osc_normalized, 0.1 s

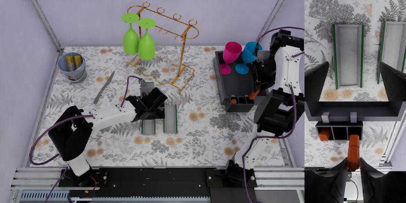R 331 -424 187, 12 0 -99, 0 -100 0, 20. L 276 33 65, 59 -8 -81, 0 -100 10, 90. Camera -173 11 945, 50 1 -86, 1 -100 -1

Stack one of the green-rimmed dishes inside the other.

[0.000, 0.000, 0.000, 0.000, 0.000, 0.000, 0.80, -0.005, 0.006, -0.016, 0.015, 0.011, -0.002, -0.80]
